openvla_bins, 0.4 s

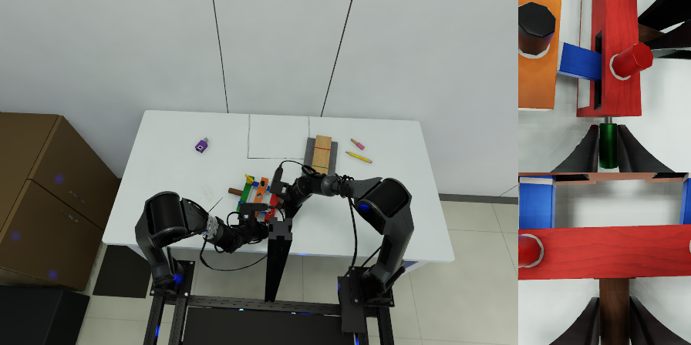R 95 123 1064, -23 42 88, 29 -83 47, 20. L 24 187 1021, 54 3 84, 84 -4 -54, 13. Camera 1016, -1 -49 -87

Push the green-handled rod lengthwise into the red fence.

127 127 128 128 127 129 0 129 123 130 128 128 128 26
